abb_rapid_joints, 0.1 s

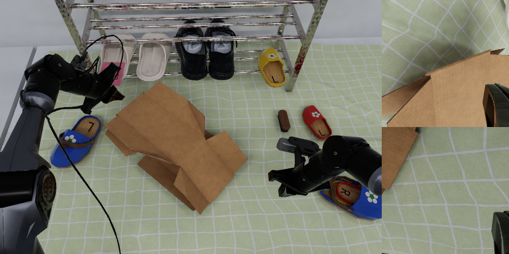R joints 13 87 -52 19 56 10, 253 -184 91, 0 27 -96, -11 -96 -27, 0. L joints 2 118 -108 -30 63 -30, 509 231 164, 38 -43 -82, 54 -61 57, 0. Camera 6 50 777, 54 -2 -84, -3 -100 0
T_ROB_R: MoveAbsJ [12.8,86.8,-52.2,18.6,56.2,10.0], vmax, fine, tool0;
T_ROB_R: g_MoveTo 0.0;
T_ROB_L: MoveAbsJ [1.8,118.2,-107.8,-29.8,62.8,-30.1], vmax, fine, tool0;
T_ROB_L: g_MoveTo 0.0;

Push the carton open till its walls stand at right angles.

T_ROB_R: MoveAbsJ [18.3,89.4,-55.2,14.7,54.3,9.8], vmax, fine, tool0;
T_ROB_L: MoveAbsJ [2.2,128.4,-120.8,-30.1,65.0,-33.6], vmax, fine, tool0;
T_ROB_L: g_MoveTo 0.4;
